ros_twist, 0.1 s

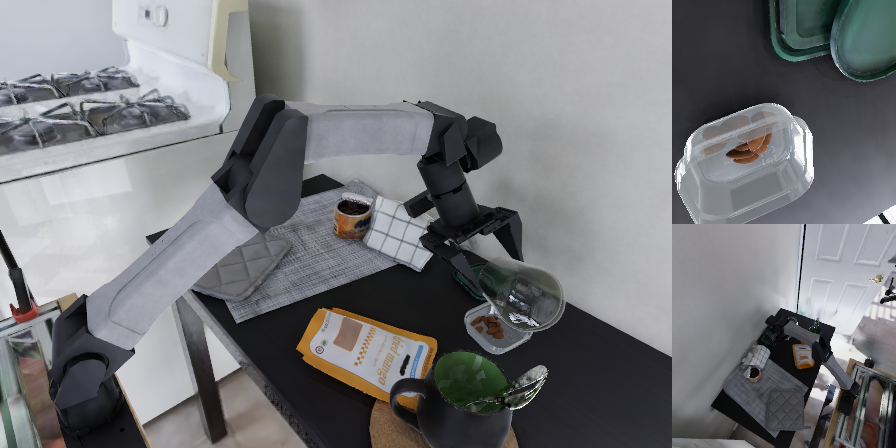R 526 -209 122, 24 -45 -86, 88 -27 39, 70. Camera 29 -422 510, 54 65 -54, 77 -64 2

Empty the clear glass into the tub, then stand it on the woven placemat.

twist: {linear: {x: -0.009, y: 0.063, z: 0.053}, angular: {x: 0.44, y: -0.55, z: -0.26}}
gripper: {position: 0.030}
